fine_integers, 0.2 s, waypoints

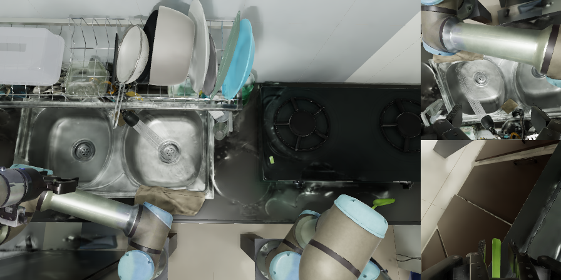R 80 -524 12, 52 11 -84, 71 49 50, 32. L 265 411 458, 22 -17 -96, 21 97 -13, 87. Camera 179 29 1295, 23 -1 -97, 1 -100 2
7977,-52370,1184,13036,23281,5036,3202,26469,41076,45780,2806,28842,-2259,8743

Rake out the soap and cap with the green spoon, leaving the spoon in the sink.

7983,-52346,1159,13054,23267,5038,2880,26463,41065,45772,2804,28848,-2258,8746
